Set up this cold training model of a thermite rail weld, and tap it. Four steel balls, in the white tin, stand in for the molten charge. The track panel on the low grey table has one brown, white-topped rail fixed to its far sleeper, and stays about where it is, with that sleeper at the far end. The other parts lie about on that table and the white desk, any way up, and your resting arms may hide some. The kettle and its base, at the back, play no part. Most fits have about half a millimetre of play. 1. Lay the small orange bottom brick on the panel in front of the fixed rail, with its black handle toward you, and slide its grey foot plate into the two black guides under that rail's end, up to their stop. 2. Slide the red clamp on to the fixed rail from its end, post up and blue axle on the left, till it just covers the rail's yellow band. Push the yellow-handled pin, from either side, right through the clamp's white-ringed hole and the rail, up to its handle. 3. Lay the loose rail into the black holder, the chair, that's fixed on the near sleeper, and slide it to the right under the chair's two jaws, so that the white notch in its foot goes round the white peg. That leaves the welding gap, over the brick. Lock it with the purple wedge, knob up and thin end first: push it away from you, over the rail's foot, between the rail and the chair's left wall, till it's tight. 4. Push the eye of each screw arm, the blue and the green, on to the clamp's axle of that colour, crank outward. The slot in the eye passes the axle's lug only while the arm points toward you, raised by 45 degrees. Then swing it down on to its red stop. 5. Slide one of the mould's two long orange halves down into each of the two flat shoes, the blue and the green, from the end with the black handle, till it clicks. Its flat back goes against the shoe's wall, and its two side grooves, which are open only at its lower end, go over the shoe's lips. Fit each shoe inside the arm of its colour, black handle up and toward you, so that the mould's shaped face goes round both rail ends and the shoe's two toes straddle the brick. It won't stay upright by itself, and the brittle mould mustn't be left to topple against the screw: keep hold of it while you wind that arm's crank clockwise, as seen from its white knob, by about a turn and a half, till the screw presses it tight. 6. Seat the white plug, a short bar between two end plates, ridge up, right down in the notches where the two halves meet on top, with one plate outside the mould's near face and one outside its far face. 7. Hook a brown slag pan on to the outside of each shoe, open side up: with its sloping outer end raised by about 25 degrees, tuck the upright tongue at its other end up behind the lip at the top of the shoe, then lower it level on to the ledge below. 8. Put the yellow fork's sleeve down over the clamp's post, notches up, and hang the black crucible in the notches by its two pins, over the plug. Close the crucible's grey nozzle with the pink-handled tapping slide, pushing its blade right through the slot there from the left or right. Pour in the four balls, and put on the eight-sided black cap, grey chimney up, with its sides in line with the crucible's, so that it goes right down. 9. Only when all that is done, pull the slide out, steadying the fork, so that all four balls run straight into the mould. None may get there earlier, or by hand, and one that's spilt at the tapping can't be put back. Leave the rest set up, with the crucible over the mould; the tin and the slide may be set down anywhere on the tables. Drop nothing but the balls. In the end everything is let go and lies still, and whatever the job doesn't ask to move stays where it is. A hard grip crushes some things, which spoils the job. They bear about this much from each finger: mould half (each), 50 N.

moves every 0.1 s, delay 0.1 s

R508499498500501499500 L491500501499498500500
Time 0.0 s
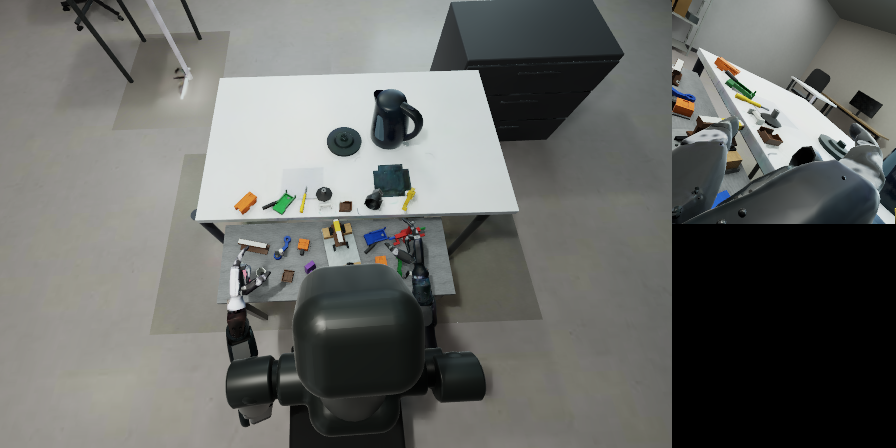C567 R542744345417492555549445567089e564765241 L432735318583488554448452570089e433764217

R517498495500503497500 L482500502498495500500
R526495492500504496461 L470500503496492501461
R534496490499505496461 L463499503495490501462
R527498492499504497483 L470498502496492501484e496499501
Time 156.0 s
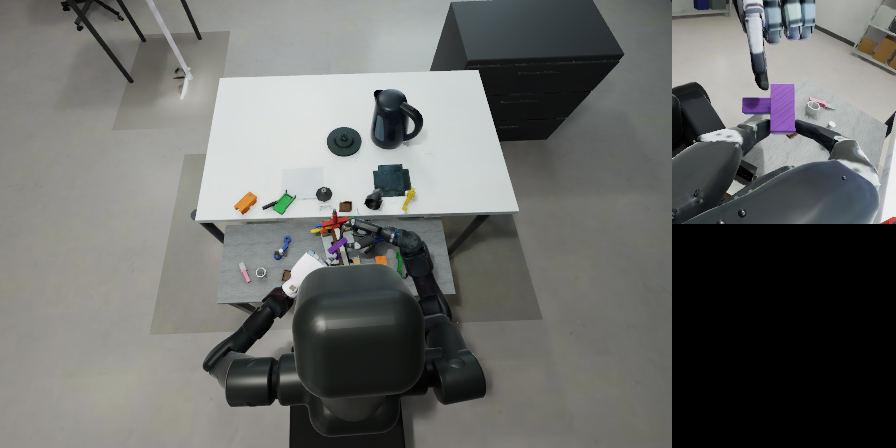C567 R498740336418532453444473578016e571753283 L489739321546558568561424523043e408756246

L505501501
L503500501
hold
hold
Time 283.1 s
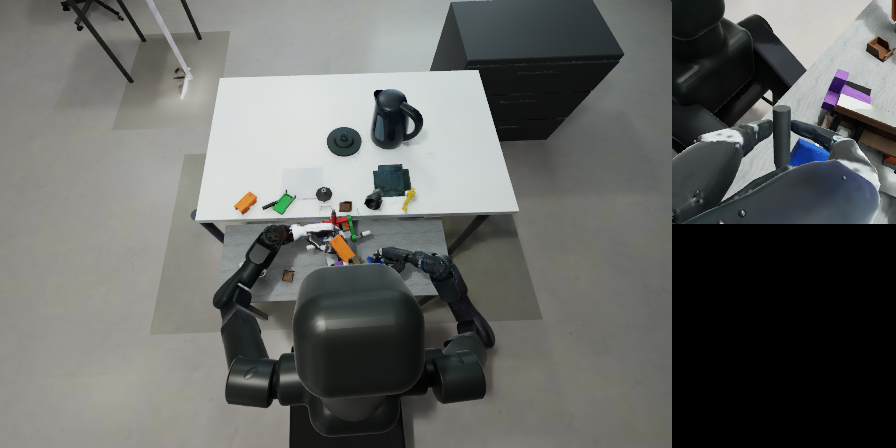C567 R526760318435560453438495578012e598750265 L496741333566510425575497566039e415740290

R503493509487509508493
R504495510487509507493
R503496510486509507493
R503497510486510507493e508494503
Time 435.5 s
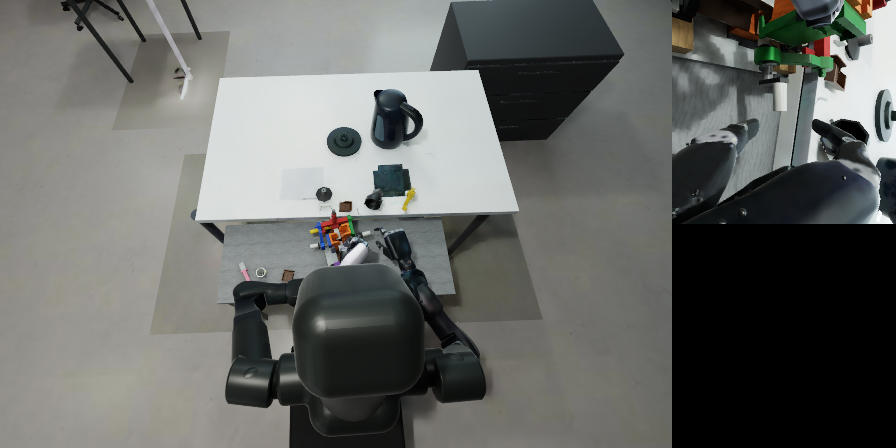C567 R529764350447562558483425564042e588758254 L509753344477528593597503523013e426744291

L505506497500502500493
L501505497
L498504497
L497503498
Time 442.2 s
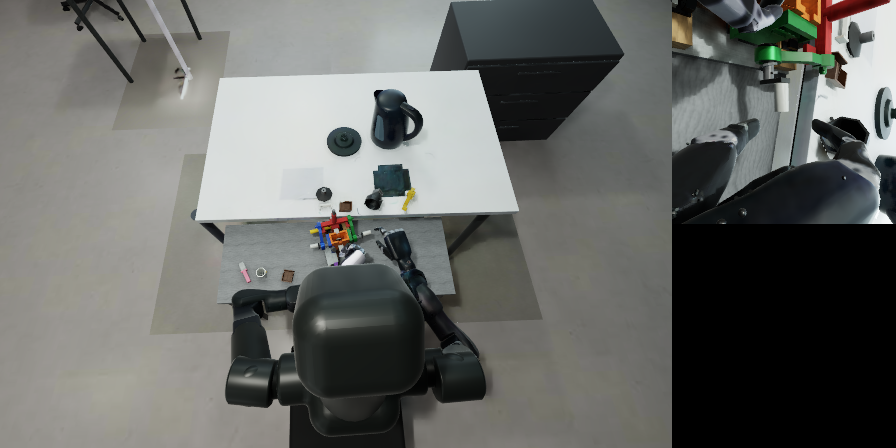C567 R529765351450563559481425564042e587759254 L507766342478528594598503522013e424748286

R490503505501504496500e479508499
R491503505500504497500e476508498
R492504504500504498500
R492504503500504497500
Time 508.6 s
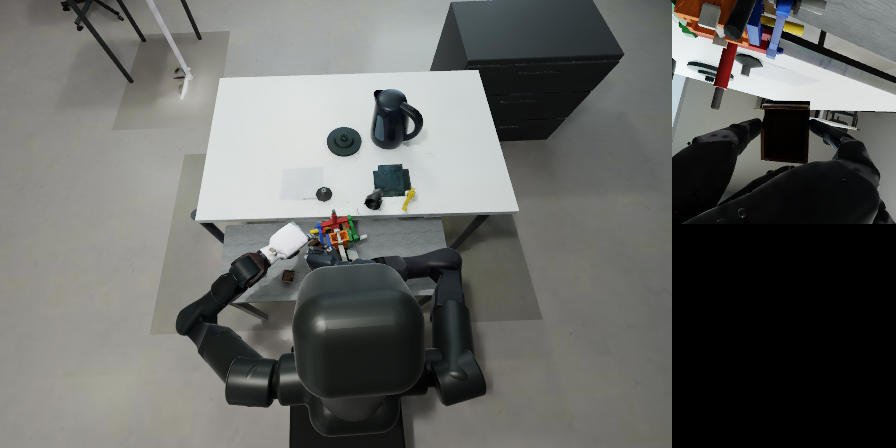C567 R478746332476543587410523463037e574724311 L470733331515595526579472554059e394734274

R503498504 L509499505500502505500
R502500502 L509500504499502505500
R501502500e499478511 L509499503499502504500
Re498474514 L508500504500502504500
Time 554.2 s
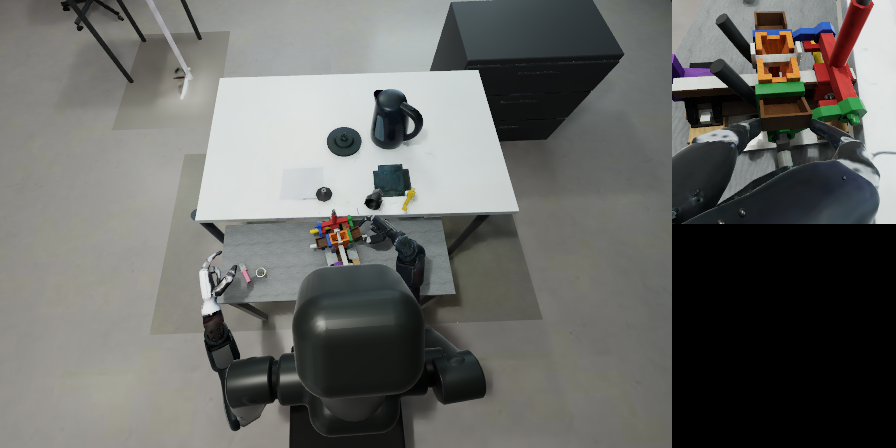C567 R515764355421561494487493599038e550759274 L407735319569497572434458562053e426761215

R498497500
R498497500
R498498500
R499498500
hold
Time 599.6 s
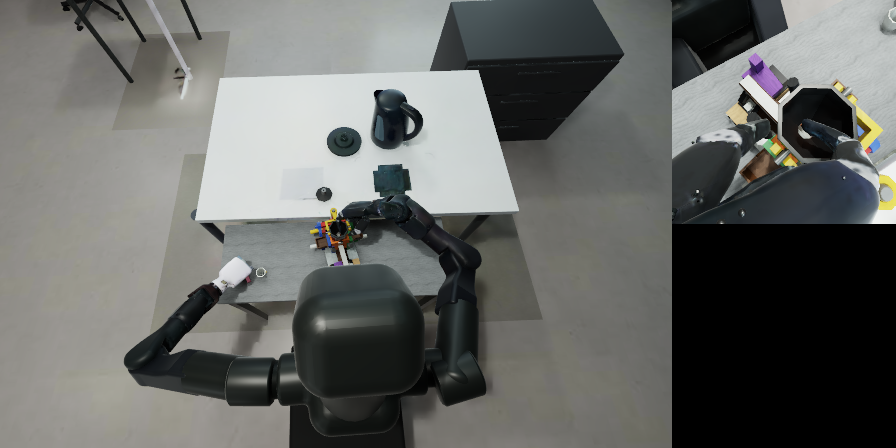C567 R501745347470583453413496548027e582716313 L406791324484594530579494561013e374717247

R505479506 L501504500500500500494
R504485505 L501504500499500500494e500498506
R503492503 L501504500499500500494e500497506
R502497501 L500504499
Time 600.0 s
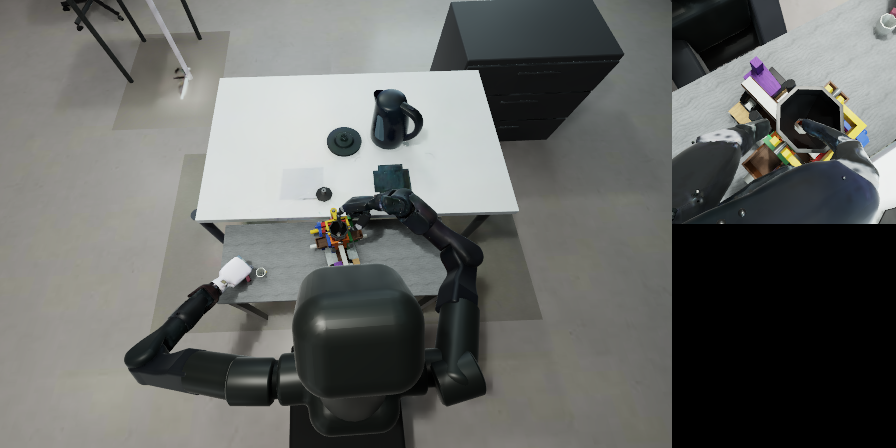C567 R501739349470583454412495548027e583713314 L406791324485594530579493561013e374717248

R502499500 L500503498
L498499498
L497495498499498500494
L498490498
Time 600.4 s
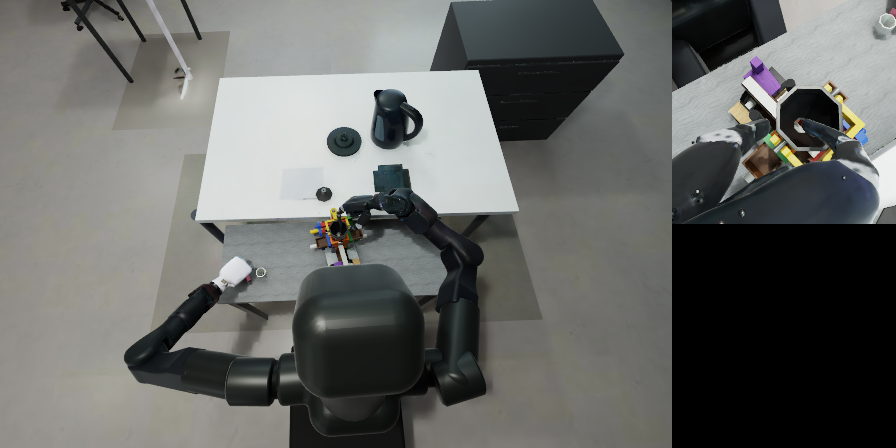C567 R502739349470583454412495548027e583712315 L407791324485594530579494561013e374716248

L499487498
L499489499
L499490501
L500491501e497489503
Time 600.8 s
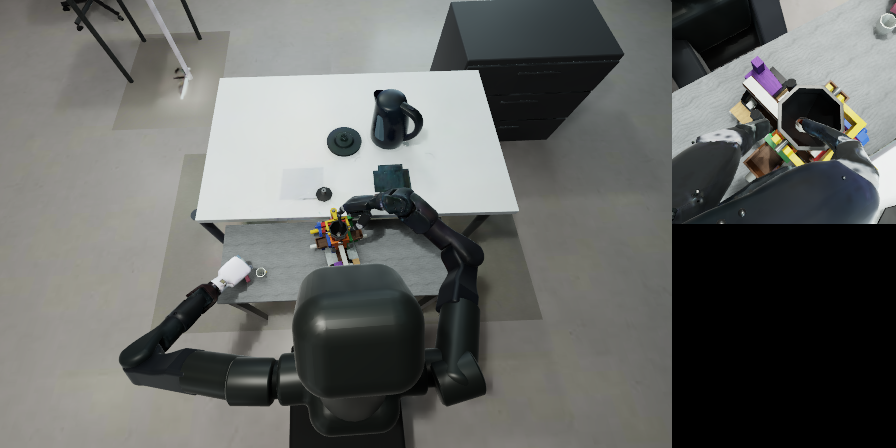C567 R502739349470583454412495548027e583712315 L406788323484595529579494562013e373713247

L500490501e496488503
L499490501
L500489501
L500491501
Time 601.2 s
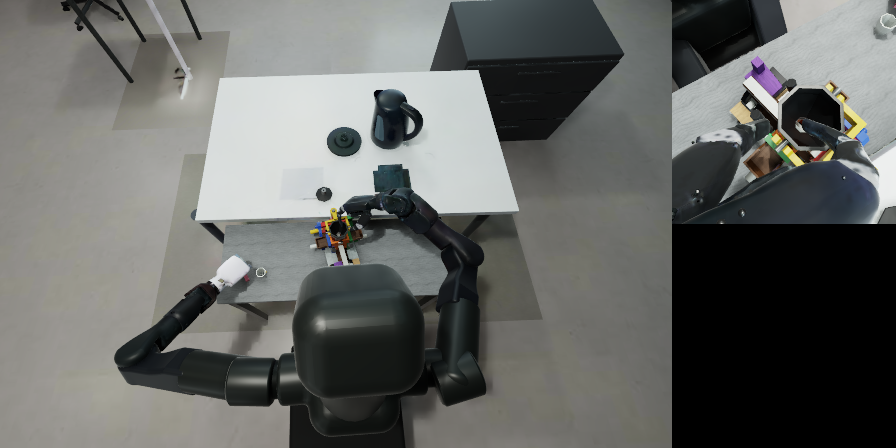C567 R502739349470583454412495548027e583712315 L406785323484595528578494562013e372711248

L500494501
L500497502
L500498502
L500498502
L500498501
L500498501
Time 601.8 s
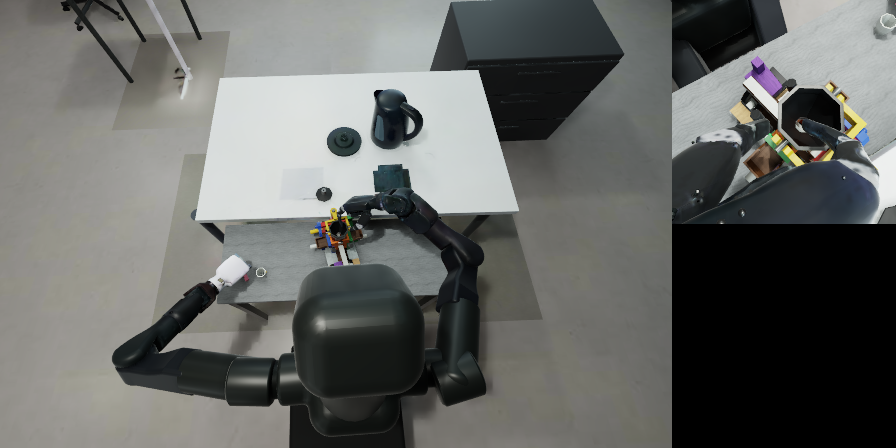C567 R502739349470583454412495548027e583712315 L406784323484595529578494562013e371709248

hold
hold
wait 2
R502491499503498499500 L510492500494500498494
R505482498505496498500 L522485500489499496494
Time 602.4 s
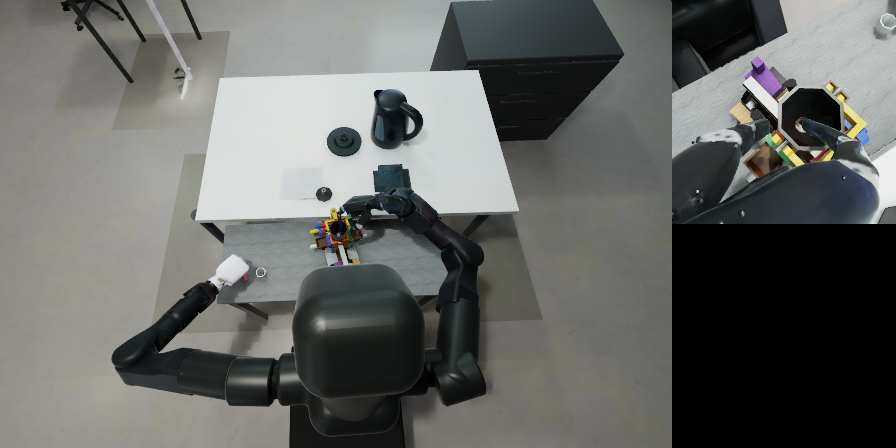C567 R502739348470583454412496548027e583712315 L407783323484595527578495563013e371709248

R509468497510494496500 L535476500486501495494
R511459497513492496500 L541471499485502495494
R511452495515490495508 L544468499486504494494
R512451494516490494508 L545467499486504494494
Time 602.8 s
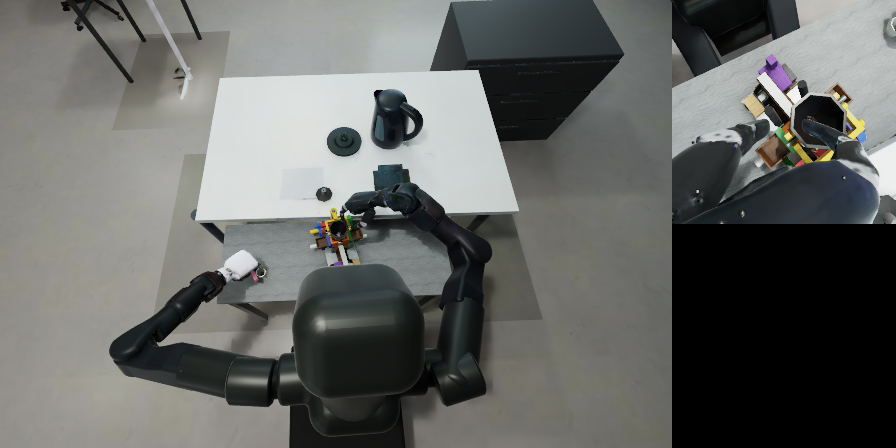C567 R506729346478589460409495540028e586705316 L419776322492600504576504565013e371706254

R507449489516489495505 L546468501486504494494
R503448486516488495500e509453504 L548468502486504493494
R497454479514486497500e507456503 L549469503486504492494
R494459476514485498500 L547470505487504493494
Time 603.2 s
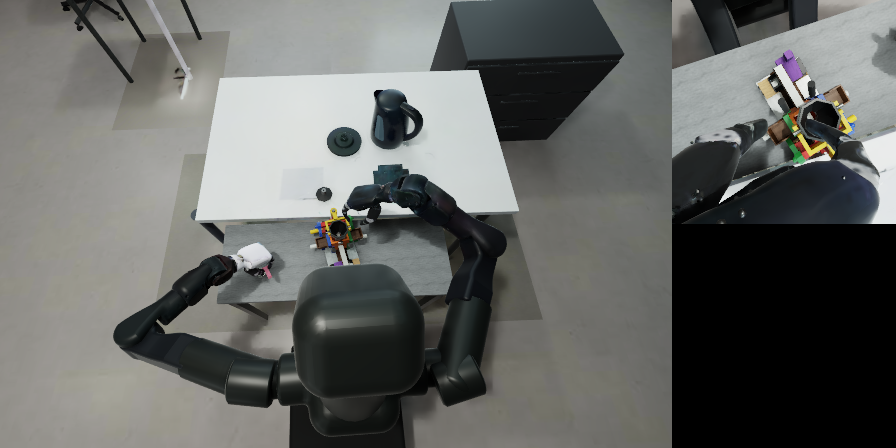C567 R508714342487595473404495527031e589693317 L432766321500599484578510562013e373704262

R493472474513485499500 L542474505487503494494
R493484473511486499500 L539476504488502495494
R495493479508490498500e504484498 L528483504491502497494
R493499479508489498500e502485499 L527483503491502496494
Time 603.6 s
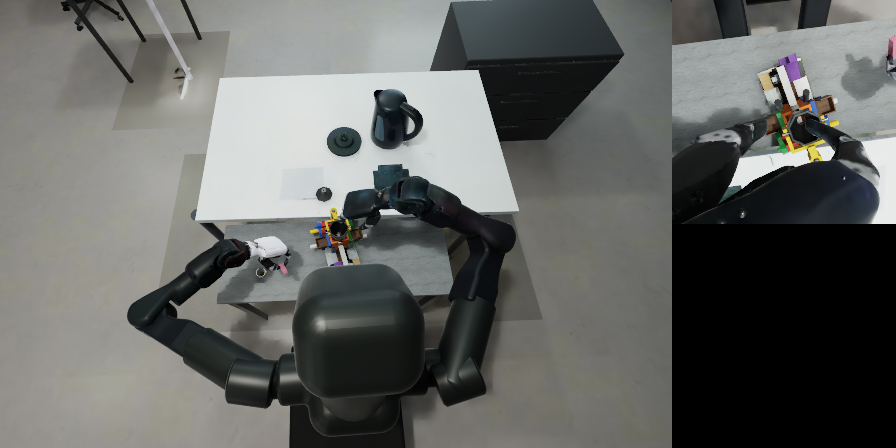C567 R506703331493599487400493506031e590683318 L449755322509592463581515557013e378704275

R491501476510488498500 L530482500487501496494
R492501481508490499500 L524486501491501497494
R487504480508489500500 L525485501491501496494
R482507478510488501500 L528483497486500496494
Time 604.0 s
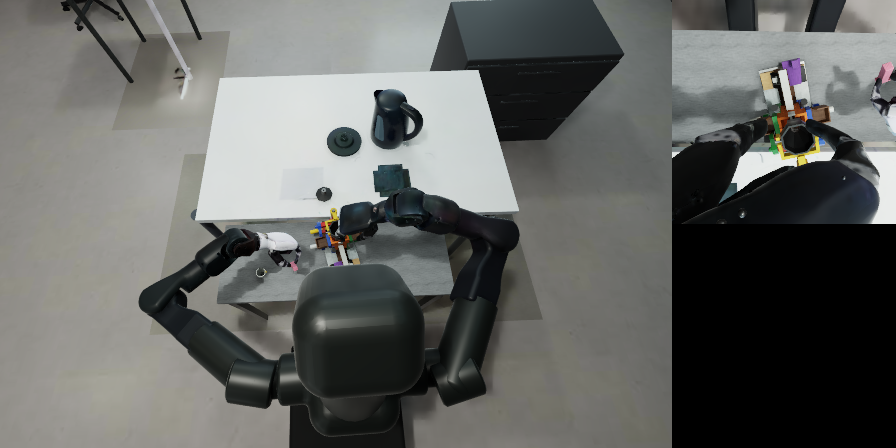C567 R505704324496600496400495493031e590680318 L459749322514585449582519554013e383704283

R485506479507489500500 L522488499490501497494
R486506481506490501500 L523487499491502496494
R485505483507491502500 L526484496486501495494
R488504485505493502500 L532481495484502494494
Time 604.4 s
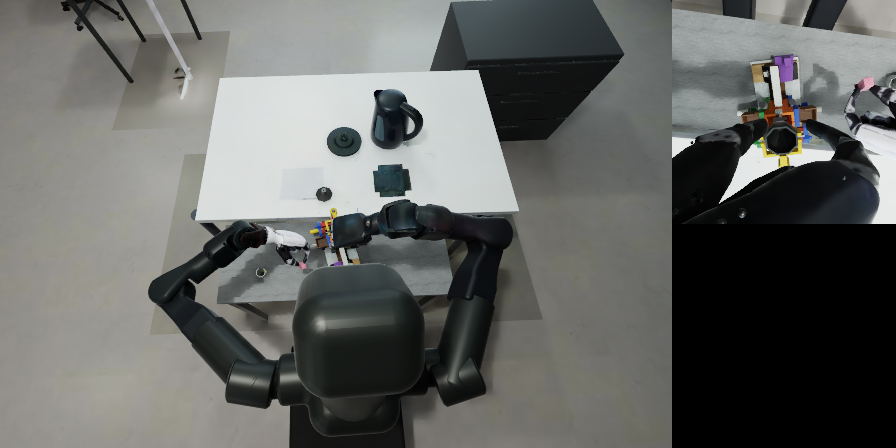C567 R500706318494600506402496481031e588681319 L467743320519574435584523550013e388705290

R493503491502496501500 L533480495484503494494
R497501498 L532480495484503494494
R498501499 L532479496485503493494
L532479496485503492494
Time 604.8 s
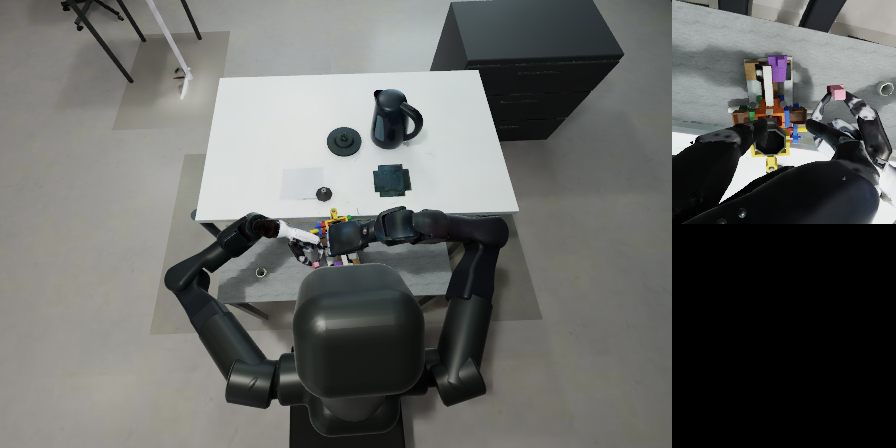C567 R499706315493599509403495476031e586682320 L477736318522557421587526543013e395706297

L531480496485503493494
L521487498491503495494e516496513
L518488499493502496494e514493512
L517489500493502496494
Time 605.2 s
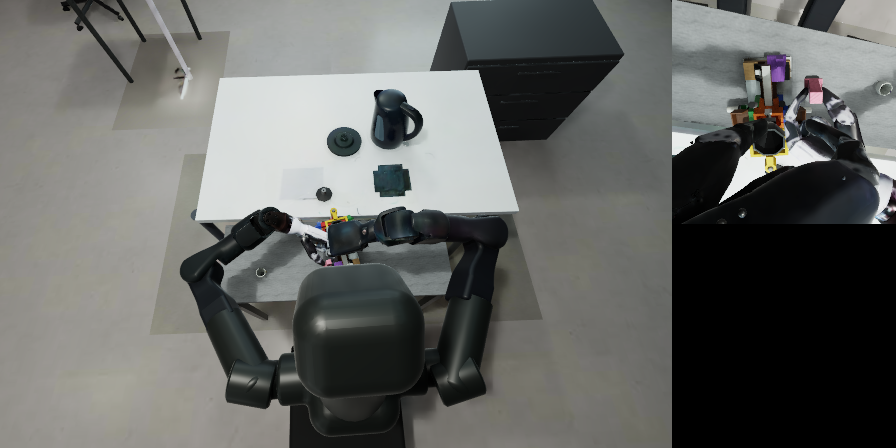C567 R498706315492599509403495476032e586682320 L488728316523537410591524533013e403708303

L517489500493502496494
L516491499494502497494
L510495499497501498494e507492507
L508496500498501498494e505490506
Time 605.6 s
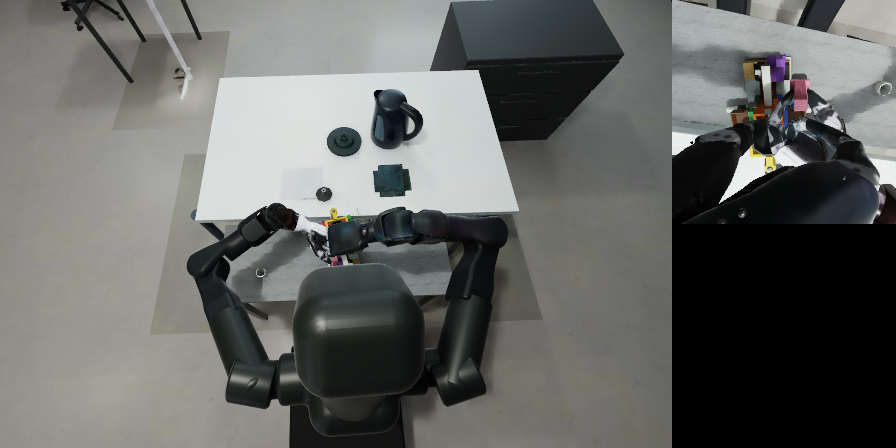C567 R498707315492599509403495476032e586682320 L493724316523528407593522529013e407707306

L507496501498501499494
L507495501497501499494
L508495500497501498494
L508496499497501498494
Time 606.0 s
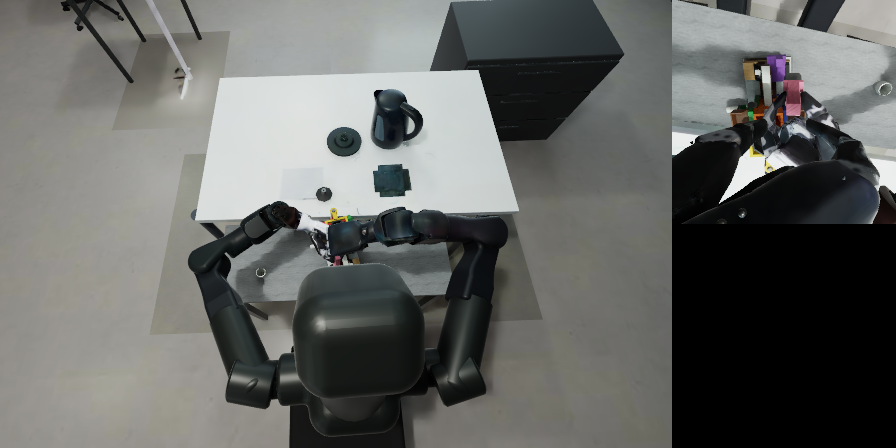C567 R498707315492599509403495476032e586682320 L495722316523524406594521528013e408705308

L508496499497501498494
L506497500e505493505
L504499500e503492504
L502501501
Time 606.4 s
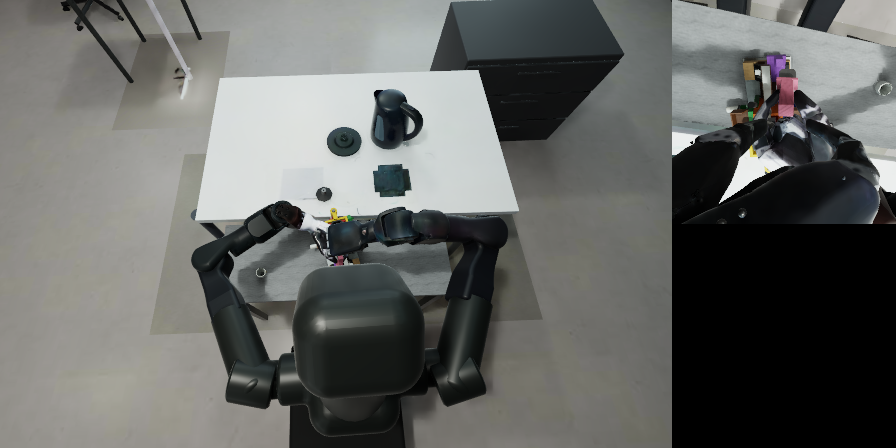C567 R498707315492599509403495476032e586682320 L497720316522519404595520525013e410705309

L502500501
hold
hold
hold
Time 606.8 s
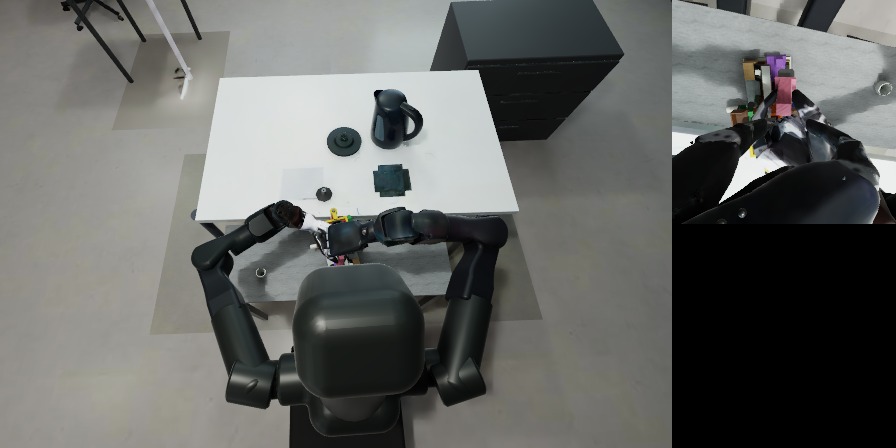C567 R498707315492599509403495476032e586682320 L498721316521520404594521525013e410703310

hold
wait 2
R500506498498501502500
R500512497497502503500
R502512497497502503500
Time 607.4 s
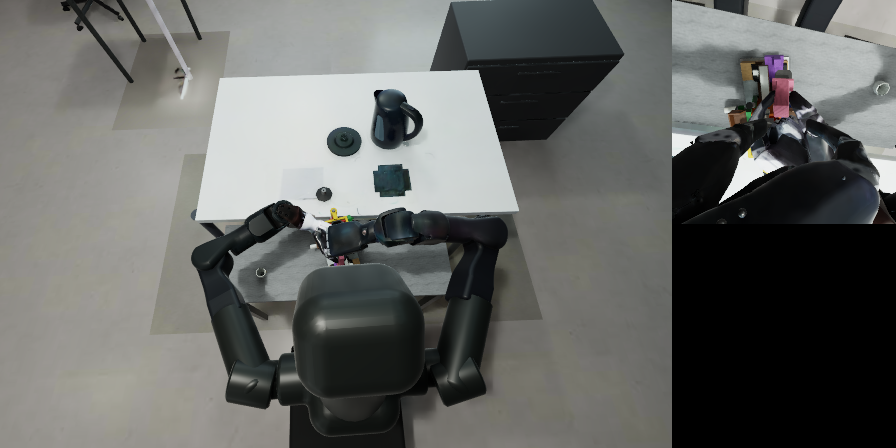C567 R498707314491599509403493476032e586683320 L498721316522520404594520526013e410703310

R501511498
R500510499
R499509499
R500508499499499500500
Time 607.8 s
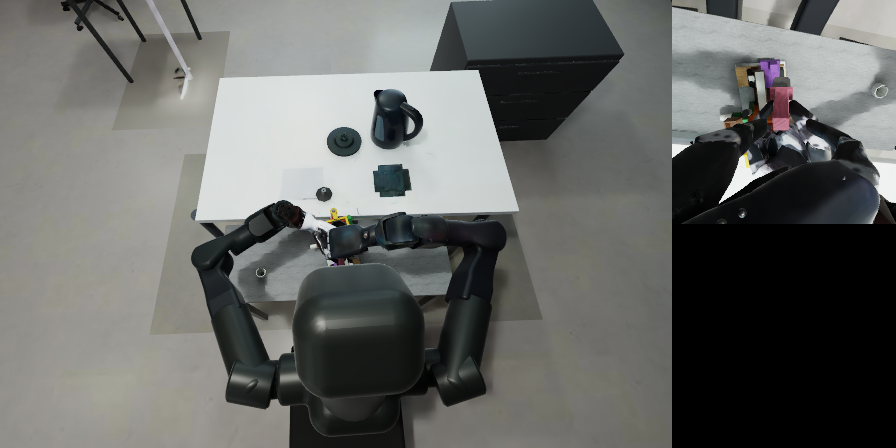C567 R498711314489599507403491477032e587688319 L498721316522520404594520526013e410703310

R499507499
R499508500
R499506500
R500504500
